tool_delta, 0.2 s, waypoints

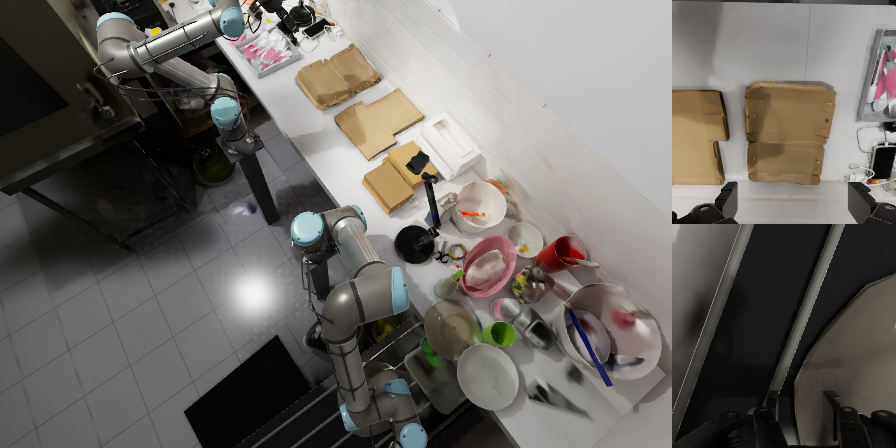R 224 1476 -189, 0 100 0, -83 0 56, 40. L -176 969 1217, 37 90 25, -57 1 82, 88. Camera 1518, 0 93 38, 100 0 0

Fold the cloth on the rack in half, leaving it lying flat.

R503500526500500500496
